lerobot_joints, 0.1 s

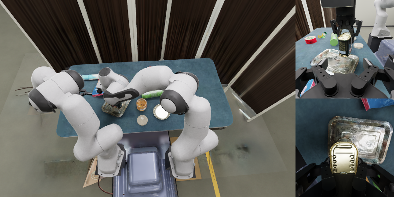R joints 22 24 34 -113 -17 131 -52, 349 246 146, -2 -1 -100, 96 -29 -1, 51. L joints 34 25 19 -123 -44 78 118, 338 417 162, 6 -95 -31, -100 -7 1, 85. Camera -185 11 1161, 48 -1 -88, 3 -100 2
{"right_j1.pos": 22.3, "right_j2.pos": 24.4, "right_j3.pos": 34.3, "right_j4.pos": -113.0, "right_j5.pos": -17.5, "right_j6.pos": 131.3, "right_j7.pos": -52.2, "right_grip.pos": 59, "left_j1.pos": 34.0, "left_j2.pos": 25.3, "left_j3.pos": 19.3, "left_j4.pos": -122.6, "left_j5.pos": -43.8, "left_j6.pos": 77.9, "left_j7.pos": 118.0, "left_grip.pos": 100}

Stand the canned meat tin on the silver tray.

{"right_j1.pos": 26.7, "right_j2.pos": 31.5, "right_j3.pos": 31.3, "right_j4.pos": -107.2, "right_j5.pos": -21.7, "right_j6.pos": 132.8, "right_j7.pos": -47.6, "right_grip.pos": 12, "left_j1.pos": 34.0, "left_j2.pos": 25.3, "left_j3.pos": 19.4, "left_j4.pos": -122.6, "left_j5.pos": -43.8, "left_j6.pos": 77.9, "left_j7.pos": 118.0, "left_grip.pos": 100}
